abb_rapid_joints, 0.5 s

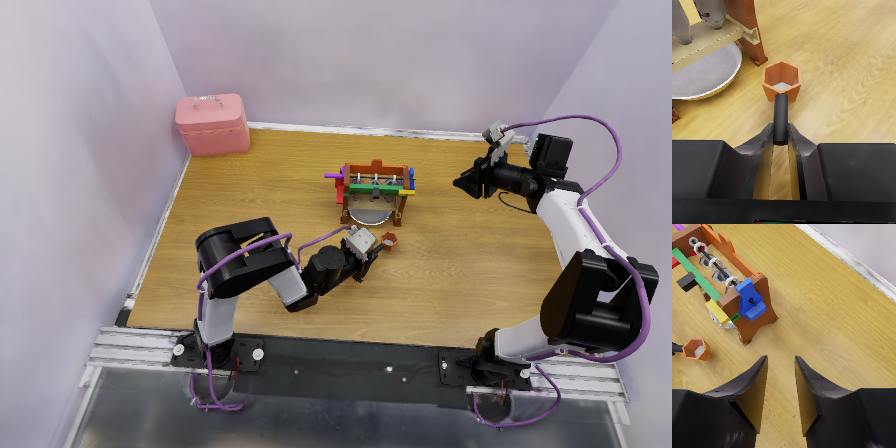R joints -9 85 64 -17 -51 -31, 397 -244 204, 61 70 -37, 75 -66 0, 29. L joints -58 110 28 71 -12 -5, 259 -46 49, 68 -71 -18, -71 -70 3, 14. Camera -171 36 843, 54 2 -84, 6 -100 2
T_ROB_R: MoveAbsJ [-9.2,84.5,64.0,-16.6,-51.3,-31.2], vmax, fine, tool0;
T_ROB_R: g_MoveTo 29.2;
T_ROB_L: MoveAbsJ [-58.3,109.7,28.1,71.1,-12.2,-4.5], vmax, fine, tool0;
T_ROB_L: g_MoveTo 13.8;

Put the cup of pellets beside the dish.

T_ROB_R: g_MoveTo 30.0;
T_ROB_L: MoveAbsJ [-58.8,111.5,26.3,74.9,-14.9,-3.3], vmax, fine, tool0;
T_ROB_L: g_MoveTo 0.0;
